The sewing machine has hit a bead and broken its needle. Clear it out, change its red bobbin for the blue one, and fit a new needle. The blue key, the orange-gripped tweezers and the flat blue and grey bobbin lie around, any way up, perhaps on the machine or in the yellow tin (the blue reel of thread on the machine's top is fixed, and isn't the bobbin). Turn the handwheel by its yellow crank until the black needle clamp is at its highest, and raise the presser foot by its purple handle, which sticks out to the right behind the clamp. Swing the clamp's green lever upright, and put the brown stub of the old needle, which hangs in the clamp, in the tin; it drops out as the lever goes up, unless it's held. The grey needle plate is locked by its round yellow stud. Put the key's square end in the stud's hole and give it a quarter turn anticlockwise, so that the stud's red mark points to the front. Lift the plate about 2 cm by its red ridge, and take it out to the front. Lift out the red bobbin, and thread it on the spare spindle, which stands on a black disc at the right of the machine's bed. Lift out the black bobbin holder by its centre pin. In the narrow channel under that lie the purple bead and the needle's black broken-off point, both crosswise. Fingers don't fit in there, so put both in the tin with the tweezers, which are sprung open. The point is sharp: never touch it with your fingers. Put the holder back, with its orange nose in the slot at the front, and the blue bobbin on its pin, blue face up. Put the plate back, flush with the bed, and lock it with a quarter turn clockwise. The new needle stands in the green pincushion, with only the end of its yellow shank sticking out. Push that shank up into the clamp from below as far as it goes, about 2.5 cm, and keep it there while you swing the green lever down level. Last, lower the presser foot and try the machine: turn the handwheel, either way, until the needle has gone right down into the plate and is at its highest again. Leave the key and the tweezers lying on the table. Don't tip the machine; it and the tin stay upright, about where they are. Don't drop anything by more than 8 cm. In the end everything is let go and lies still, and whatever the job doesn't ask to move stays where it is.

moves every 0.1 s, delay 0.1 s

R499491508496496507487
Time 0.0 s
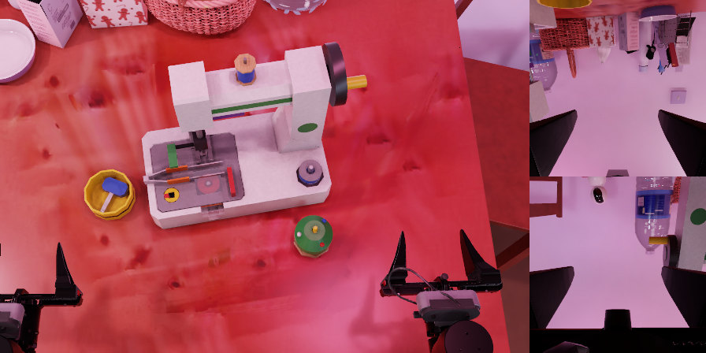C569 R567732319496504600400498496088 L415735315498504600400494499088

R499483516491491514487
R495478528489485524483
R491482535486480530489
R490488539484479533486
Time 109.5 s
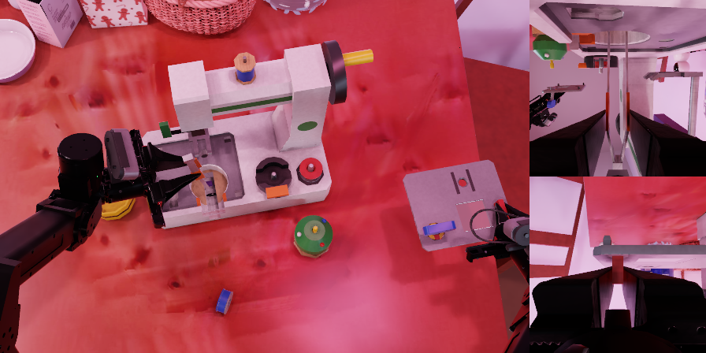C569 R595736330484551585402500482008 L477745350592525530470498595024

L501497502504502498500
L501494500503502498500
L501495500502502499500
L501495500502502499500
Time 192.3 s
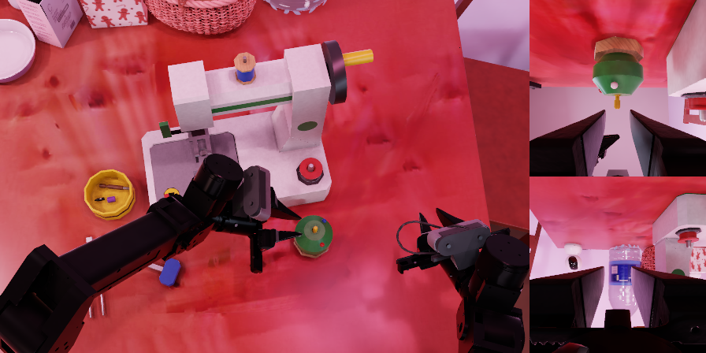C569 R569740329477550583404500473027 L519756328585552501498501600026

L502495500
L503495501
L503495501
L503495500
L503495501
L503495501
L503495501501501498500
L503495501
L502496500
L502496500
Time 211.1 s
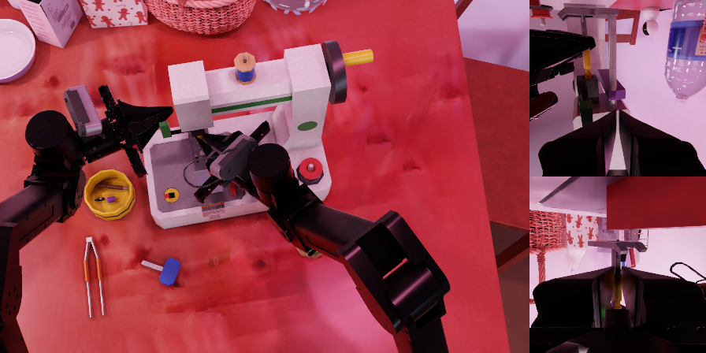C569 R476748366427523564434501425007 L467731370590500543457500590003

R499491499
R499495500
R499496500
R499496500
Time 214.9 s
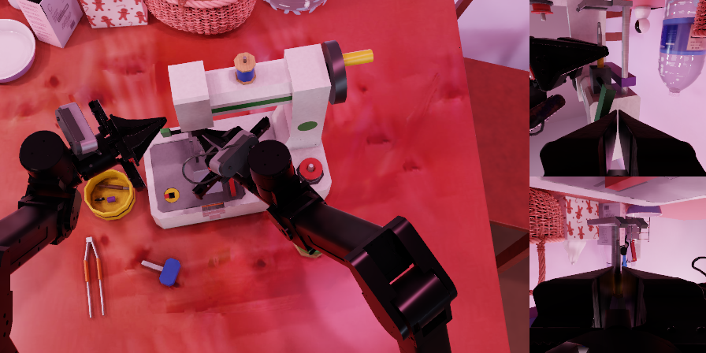C569 R476743366427522565434501425008 L465728364586500551449500586002

L516512474499510500500
L516516476499510500500
L514514481498509501500
L511510486497508501500
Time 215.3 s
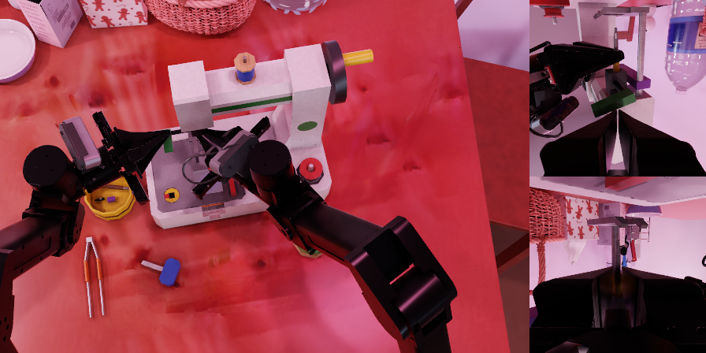C569 R476743366427522565434501425008 L468730358588499548452498588002

L502500491497505501500
L497495490497504501500
L494492492
L492491496
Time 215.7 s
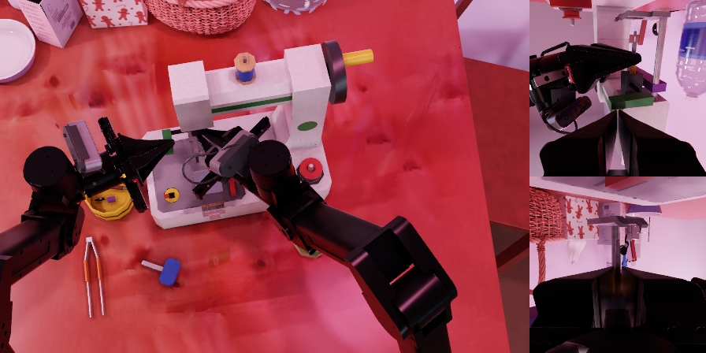C569 R476743366427522565434501425007 L468730355590501544456501590002

L496496497
L498499498
hold
hold
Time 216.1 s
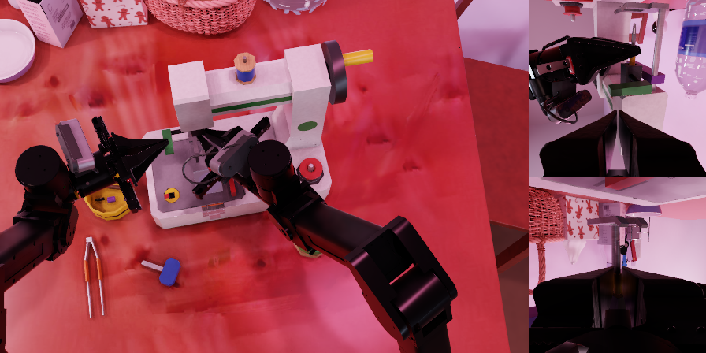C569 R476743366427522565434501425007 L467728354590501544456501590002

hold
hold
hold
hold
hold
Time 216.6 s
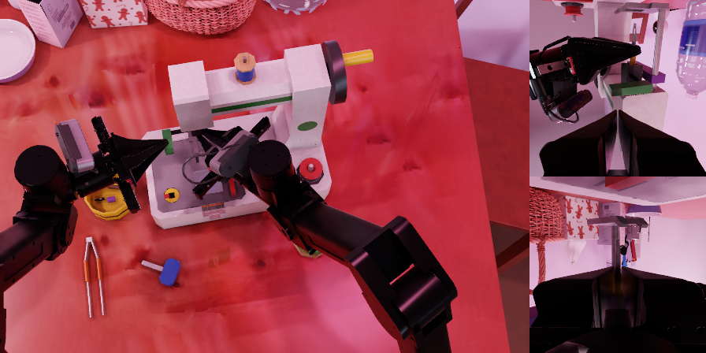C569 R476743366427522565434501425007 L467728354590501543457501590002

R499500500500500500519 L490499491499494501512
R499500500500500500519 L479499482498489503512
R501501501500501499514 L468501474496480506523
R505505505499503498500 L463506469494473509517
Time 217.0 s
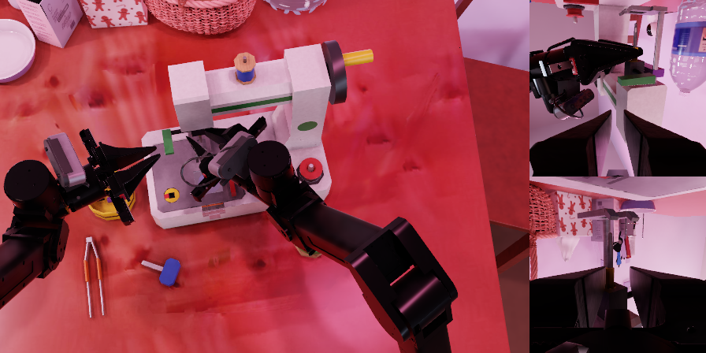C569 R474742365425520563436501423024 L462727348586504551449501586017

R515502498499504498500 L466511470494473509518
R523500489499504498500 L469514474494476508510
R531495485501510500491 L477514480495485505506
R534493484502515501491 L483511484497493502500
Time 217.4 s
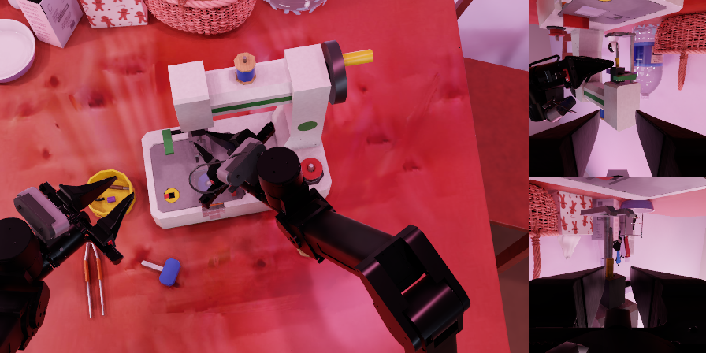C569 R479740360425520563436501423024 L450730336566516574425500567039

R535488493505529503486 L491506491
R534483501508539505490 L498500497
R529483512509543506494 L500498500
R526483521509544507500
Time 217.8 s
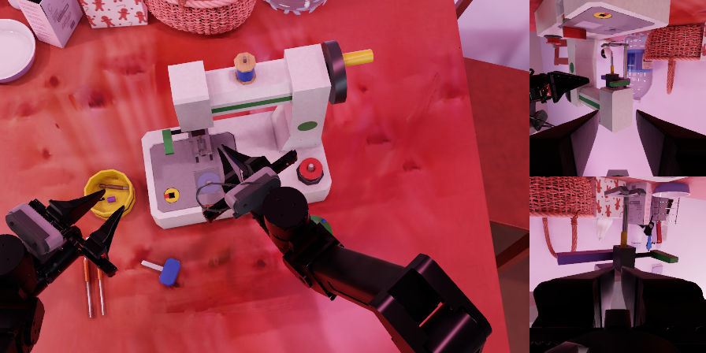C569 R487733355446510584416503446006 L447733332562518576423501563040

R519490525505533505500
R513497524502523502500 L501498500
R510503516500513500500
R510508508498509498500
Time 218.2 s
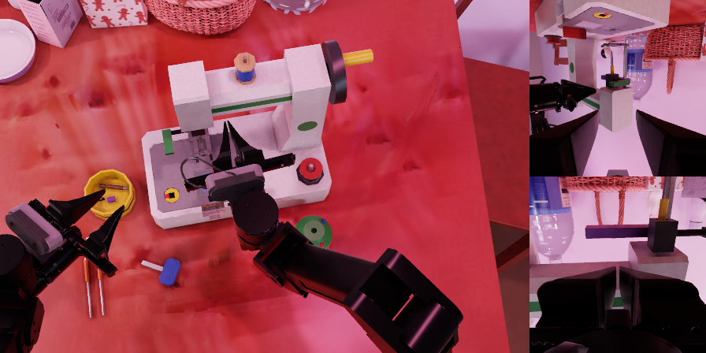C569 R490727363475498597403500475003 L447733332562518576423501563040

R509509504498506498500
R508509504498506498500
R508510503497505498500
R508509503497505498500
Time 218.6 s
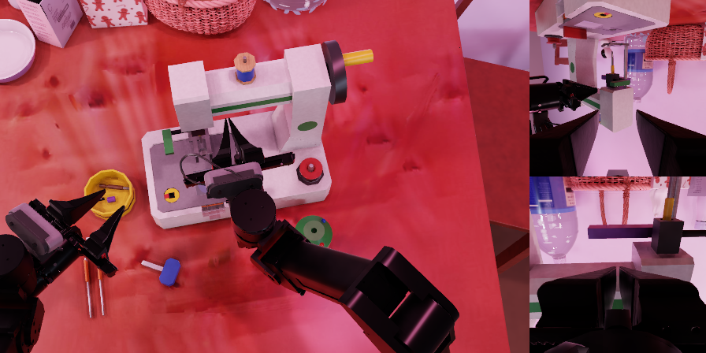C569 R490727363477498597403499477003 L447732332562518576423501563040

R508509503497505498500
R509508503498505498500
R508508503498505498500
R508508503498505498500
R508507503498505498500
R508508503498505498500
R508507503498505498500
R508507503498505498500
R508508503498505498500
R509508503498505498500
R508507503498505498500
R508508504498505498500
R508508504498505498500
R508507503498505498500
R509508504498505498500
R509508504498505498500
R509508503498505498500
R508508503498505498500
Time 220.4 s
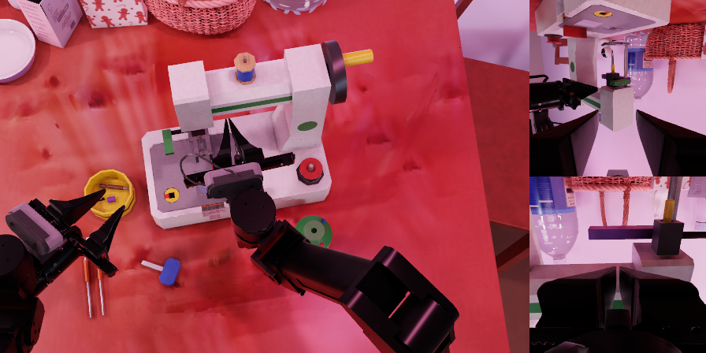C569 R490727363477498597403500477003 L447732332563518576423500563040

R508508504498505498500
R508508504498505498500
R508508503498505498500
R508508503498505498500
R508508504498505498500
R509508504498505498500
R508508503497505498500
R508508503497505498500
R508508504498505498500
R508507504498505499500
R508507503498505499500
R508508503498505498500
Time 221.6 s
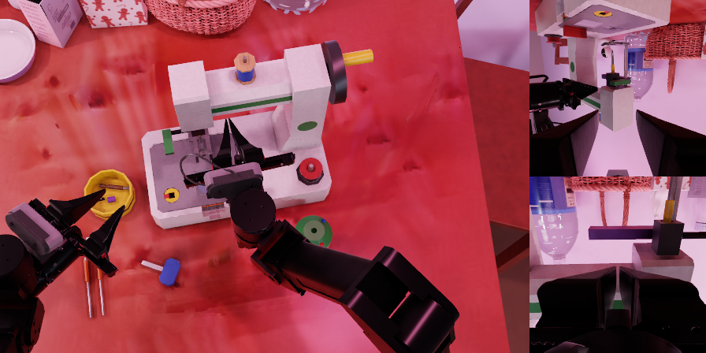C569 R490727363477498597403500477003 L447732332563518576423500563040

R508508503498505498500
R509508503498505498500
R508508503498505498500
R508508503498505498500
R508508504498505498500
R508508504498505498500
R508508504498505498500
R508508503498505498500
R508508503498505498500
R507507503498505499500
R507507503498504499500
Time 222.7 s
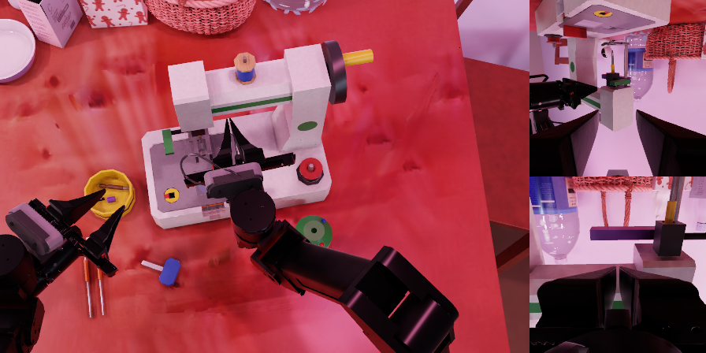C569 R490727363478498598402500478003 L447732332563518576423500563040

R506507502498504499500
R506507502498503499500
R506507502498503499500
R505507502498503499500
R506506502498504499500
R506506502498504499500
R505506502498503499500
R505506502498503499500
R505506502498503499500
R505506502498503499500
R505506510498504499500
R505507518498504498500
R505508522497504498500
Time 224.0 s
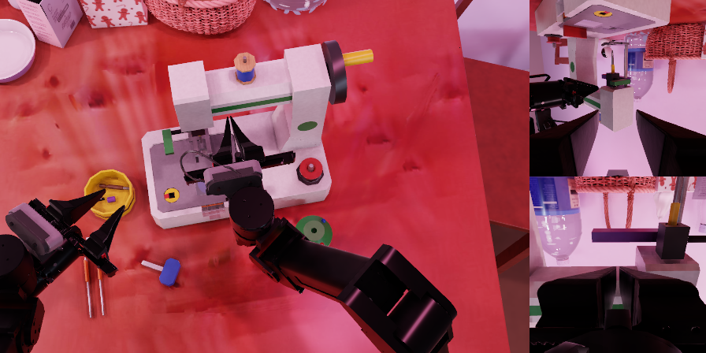C569 R491728366480499598402500480003 L447732332563518576423500563040

R503508522497503498500
R501509520498503498500
R502511518498503499500
R502515511498502499500
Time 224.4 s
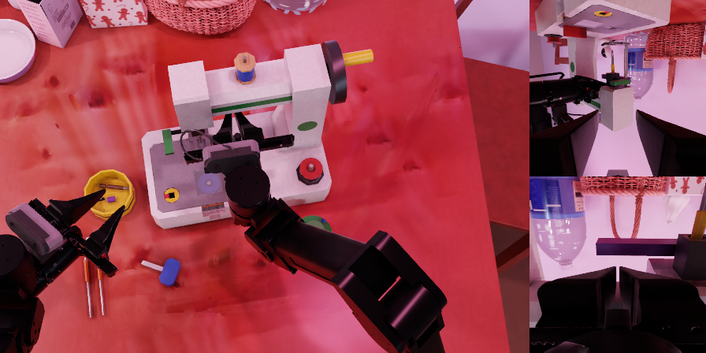C569 R491729373483500599401501483003 L447732332563518576423500563040

R502518505
R502518502
R503521501
R503523501498501498500
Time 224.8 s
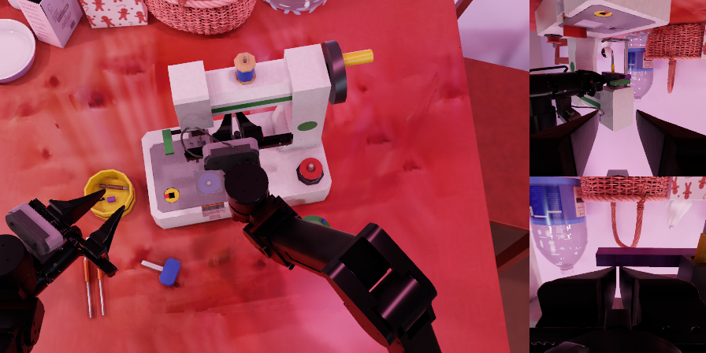C569 R491733375483500599401501483003 L447732332563518576423500563040

R503523501498501498500
R503522501498501498500
R503522501498501498500
R503518501497501498500
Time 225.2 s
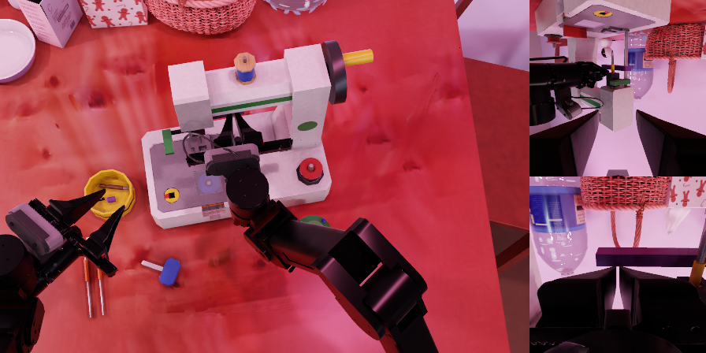C569 R491737375483499599401500483003 L447732332563518576423500563040

R503518501496501497500
R503511498495501496500
R504504496495501496500
R504499494496502496500
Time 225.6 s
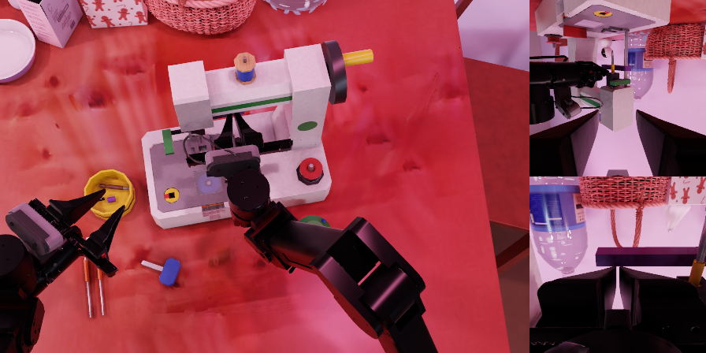C569 R491737375483499599401500483003 L447732332563518576423500563040

R504494495498502498500
R503495497
R504500500
R504504500
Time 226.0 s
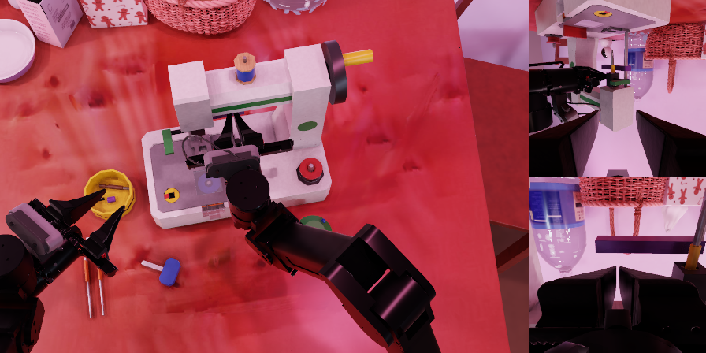C569 R491735373482501598402501482003 L447732332563518576423500563040

R504504500
R504503500
R503503500
R503503500
R503502500
R504502501
R504503501
R504502501
R504502501
R504502501
R506502486
R508501472
R511496463499500502506
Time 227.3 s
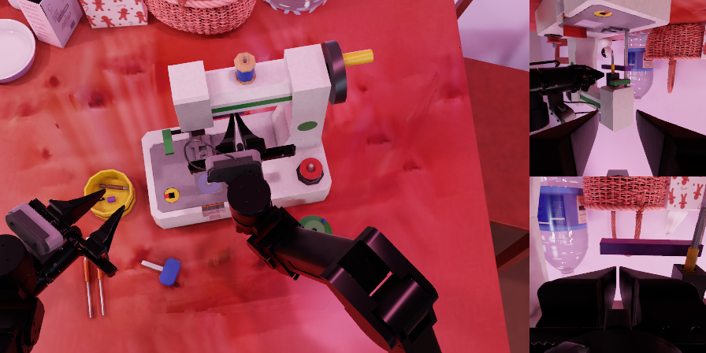C569 R492736370483503599401502483003 L447732332563518576423500563040

R516492462499499504506
R529485468493494513513
R538480472487488522511
R545480481482485527514
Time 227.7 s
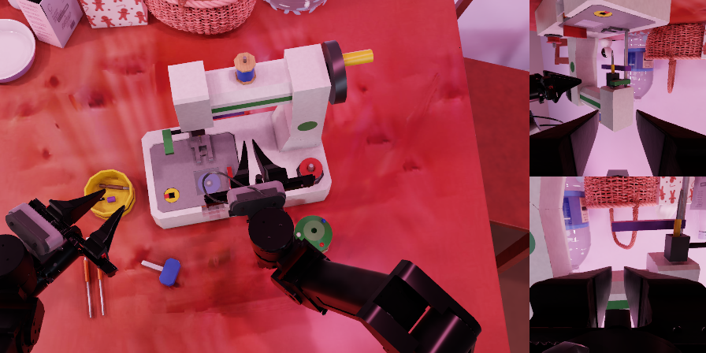C569 R500731355476506597403492477015 L447732332563518576423500563040

R546487486478484528510
R545491492476482528513
R543490496475481528509
R541489503475481528512
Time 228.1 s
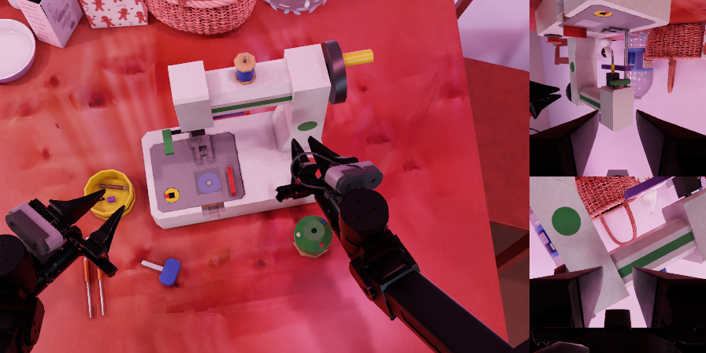C569 R521722353454516587419451467032 L447732332563518576423500563040

R538486507476481529508
R536485514477481529507
R534484518477481529500
R530482524477481529500
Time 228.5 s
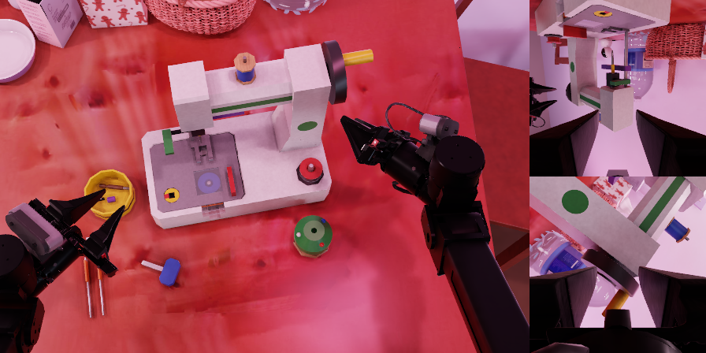C569 R537715359430518569451417472043 L447732332563518576423500563040

R527482528478481529500
R519485528480484526500
R512486527482486523500
R501488522488490516500
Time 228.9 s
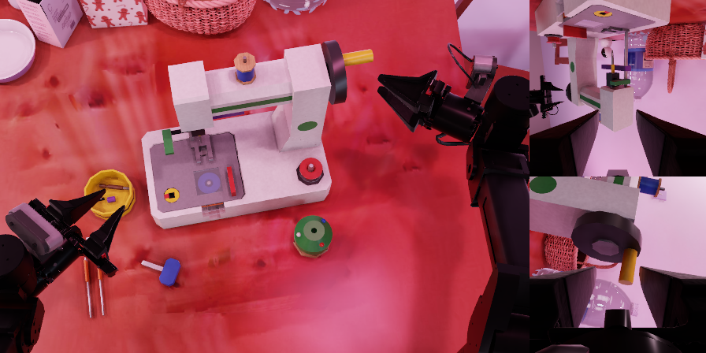C569 R547709371413507549488401491043 L447732332563518576423500563040

R495492517492494510500
R494495509496497505500
R497498503
hold
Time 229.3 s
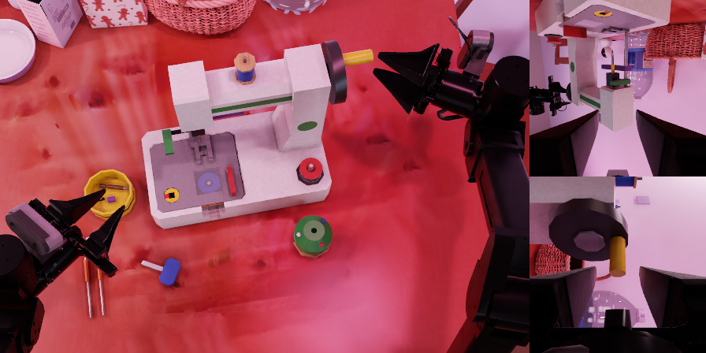C569 R546707376409500541500400500043 L447732332563518576423500563040

hold
R501501502
R501501502
hold
R493500505
R485500509
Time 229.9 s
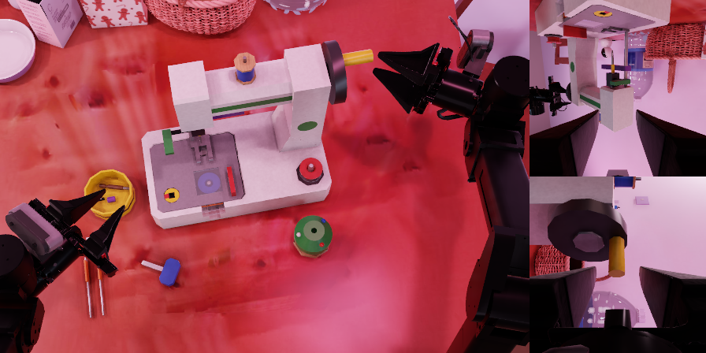C569 R545706376409500541500400500043 L447732332563518576423500563040

R481501509
R485502509
R489502509
R489502509
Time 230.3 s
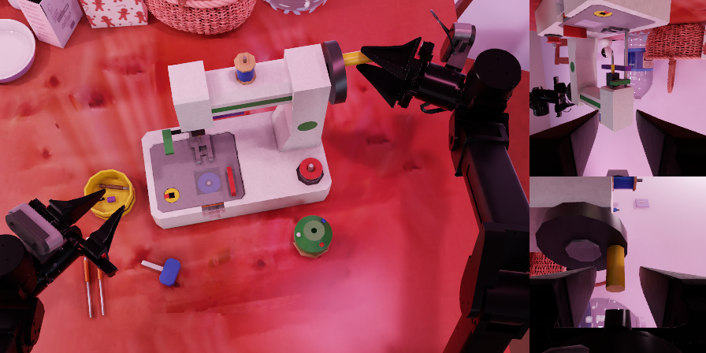C569 R539706379408500540500400500043 L447732332563518576423500563040

R493501506500501500495
R498501503500501500495
R501501502500501500490
R501501502500501500490
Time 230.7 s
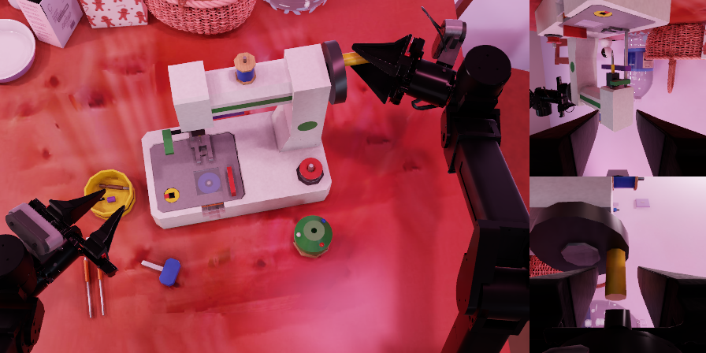C569 R536706380408500540500400500038 L447732332563518576423500563040

R501501502500501500490
R501501502500501500490
R501501502500501500490
R501501502500501500490
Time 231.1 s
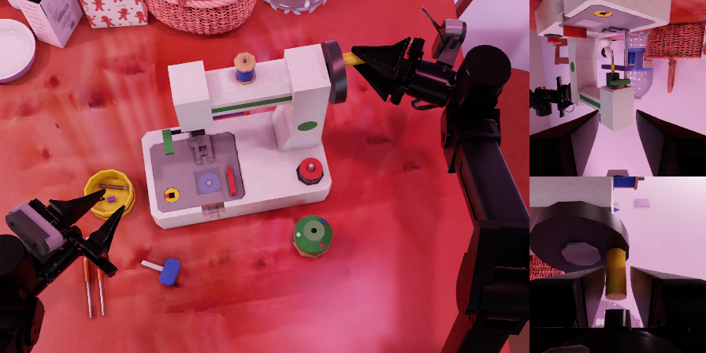C569 R536706380408500540500400500023 L447732332563518576423500563040

R501500501500501500490
R501499501500501500491
R501500501500501500495
R501500501500501500495
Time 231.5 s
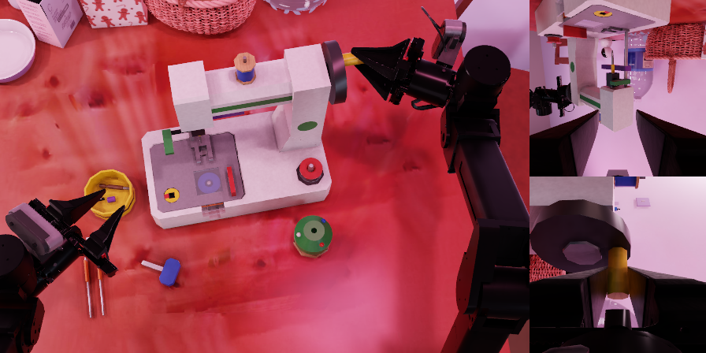C569 R537707380409500540500400500018 L447732332563518576423500563040

R501499501500501500495
R501499501500501500505
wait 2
R500501507
R499503513
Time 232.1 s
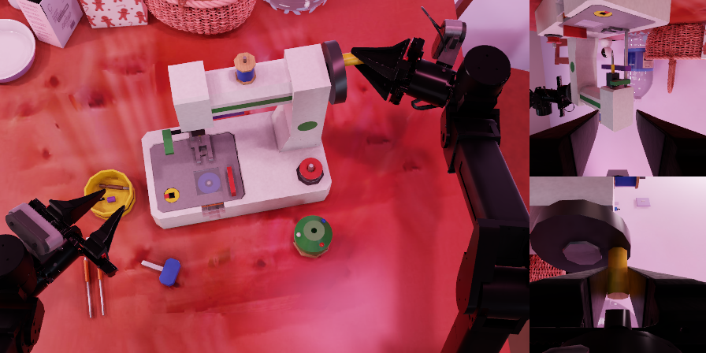C569 R536707380408500540500400500018 L447732332563518576423500563040

R498506516
R498509515
R498513514
R499516513
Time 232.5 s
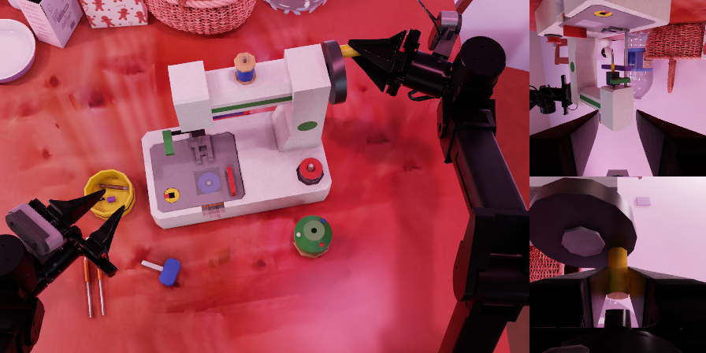C569 R536708385408499540500400499018 L447732332563518576423500563040

R499519510
R499522507
R500524503
R501525500
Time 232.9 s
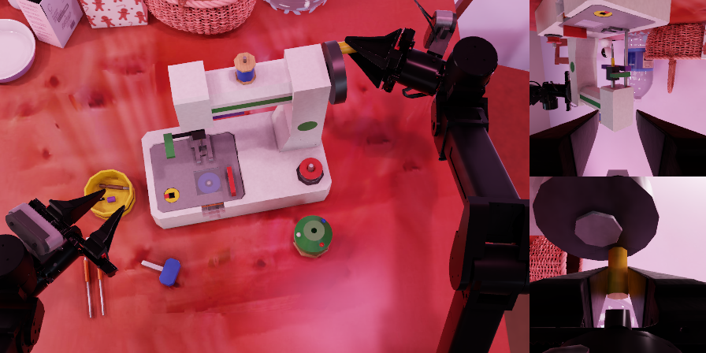C569 R535712388409499542500400497018 L447732332563518576423500563040

R500524494497498500500
R500522490498497499500
R501518487499496500500
R501515485500496500500
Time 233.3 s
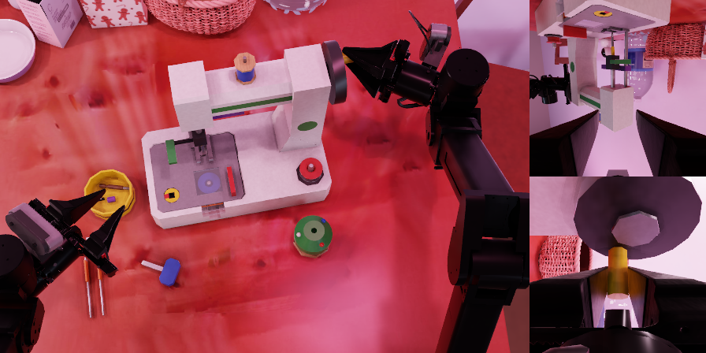C569 R535720388410500544500400500018 L447732332563518576423500563040

R502512482500496500500
R502510480499497500500
R502506480499497500500
R502503480
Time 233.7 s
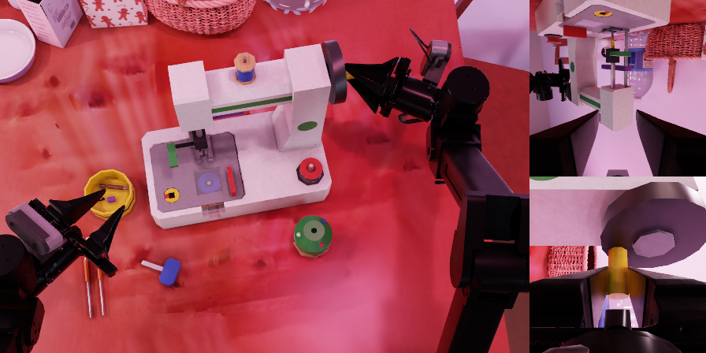C569 R536724383410500543500400500018 L447732332563518576423500563040

R502499480
R502497480
R502494481
R502491481
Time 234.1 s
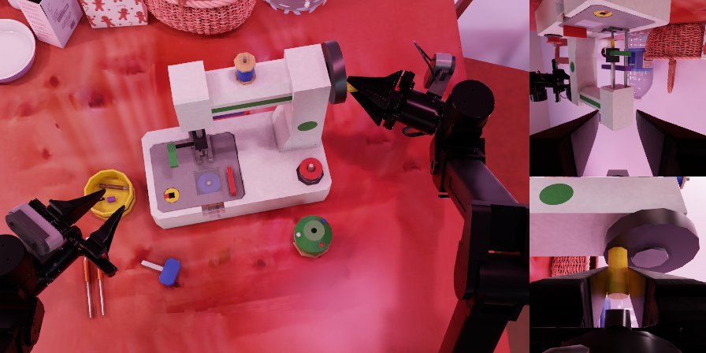C569 R537724377410500543500400500018 L447732332563518576423500563040

R502488483
R501486485
R501484488
R501482490
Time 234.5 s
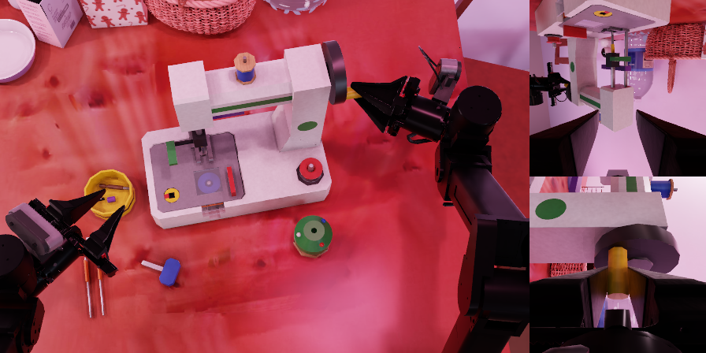C569 R538720373410500543500400501018 L447732332563518576423500563040

R500481493
R500479495
R499478499
R499478503
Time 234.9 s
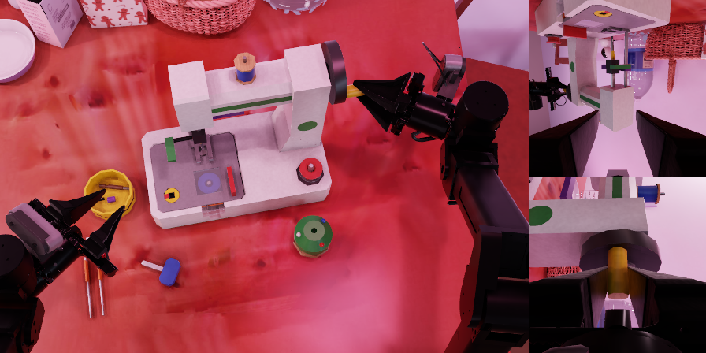C569 R538715372409501542500400502018 L447732332563518576423500563040

R499480507
R499482510
R498486512
R498489514
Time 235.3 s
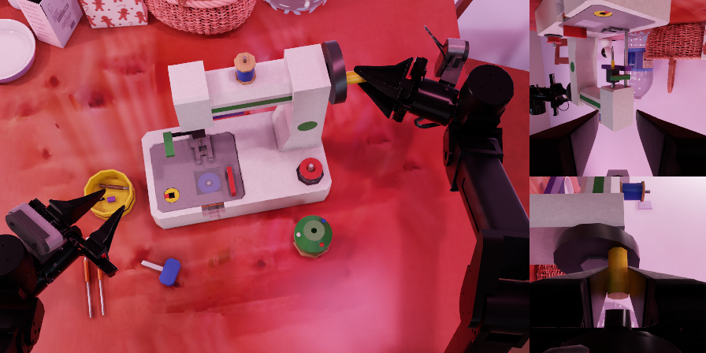C569 R538709375409500540500400501018 L447732332563518576423500563040

R498492515
R498495517
R499498511
R500499506
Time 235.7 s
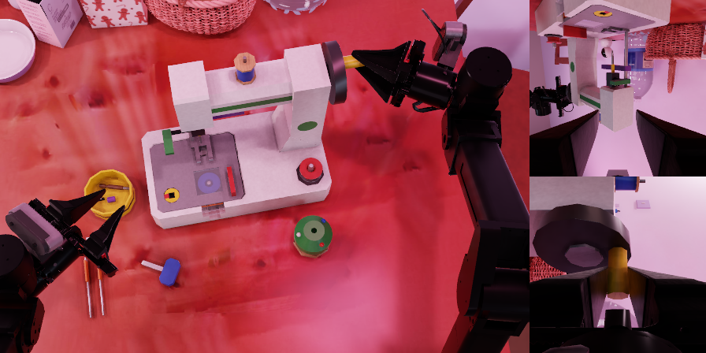C569 R537707379408500540500400500018 L447732332563518576423500563040

R500499504
R500499503
R500499503
R500499503
R500499503
R500500503
R500500503
R500499503
R500499503
R500499503
R500500503
R500500501
R500500500
R500500500500502500527
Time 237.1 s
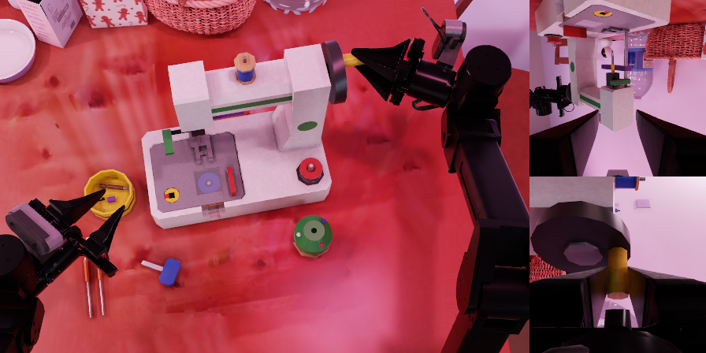C569 R537707380408500540500400500018 L447732332563518576423500563040

R500500500500501500527
R499500497500499500517
R498500495
R498500495
